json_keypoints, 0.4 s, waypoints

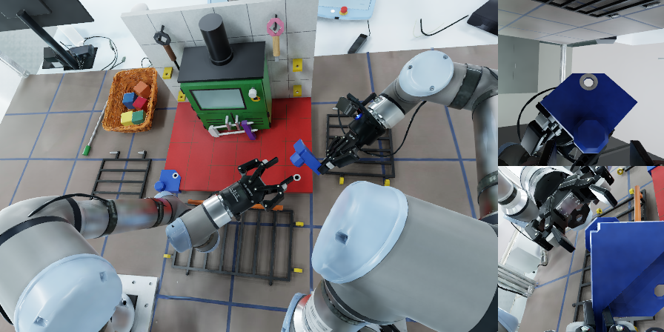R 425 -263 235, -57 70 -43, 71 16 -68, 8. L 413 -162 253, 60 -80 -7, 80 60 -6, 63. Camera 160 -198 895, 37 18 -91, 7 -98 -16
{"right": {"points": [493.0, -347.7, 286.6, 414.8, -265.6, 245.0, 435.0, -261.1, 225.6]}, "left": {"points": [341.2, -65.8, 261.2, 445.8, -136.7, 250.5, 380.1, -186.4, 255.5]}}

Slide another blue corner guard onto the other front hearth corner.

{"right": {"points": [493.3, -347.7, 286.5, 417.9, -264.9, 242.1, 432.2, -261.7, 228.4]}, "left": {"points": [366.1, -98.9, 258.1, 470.4, -170.3, 247.8, 405.0, -219.5, 252.7]}}
